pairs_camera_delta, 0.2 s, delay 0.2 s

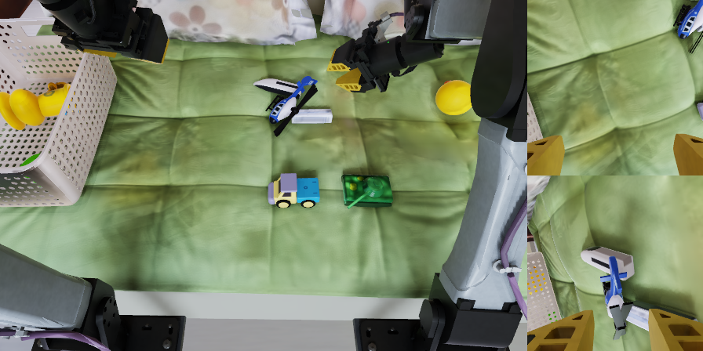R 147 -204 702, -71 7 70, 61 56 56, 29. L -180 -171 485, 20 17 97, 95 20 -23, 63. Camera 547, -1 -56 -83

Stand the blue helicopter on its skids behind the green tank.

R: position x=-28 y=-3 z=+24 rotation rx=+1.5 ry=-0.2 rz=-4.3 grip=-1 | L: grip=+1
